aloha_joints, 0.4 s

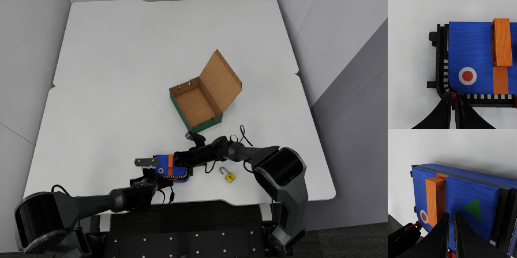R joints 33 113 -53 82 33 -37, 270 13 59, 4 70 -72, -3 -72 -70, 3. L joints -61 94 -37 53 33 -102, 218 98 63, 46 -3 -89, -6 -100 0, 3. Camera -21 -36 939, 44 -2 -90, -5 -100 -1
[-1.060, 1.649, -0.653, 0.922, 0.572, -1.777, 0.03, 0.583, 1.974, -0.927, 1.439, 0.576, -0.652, 0.03]

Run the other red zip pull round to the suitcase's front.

[-1.109, 1.667, -0.668, 0.917, 0.537, -1.787, 0.00, 0.573, 2.014, -0.902, 1.421, 0.544, -0.663, 0.03]
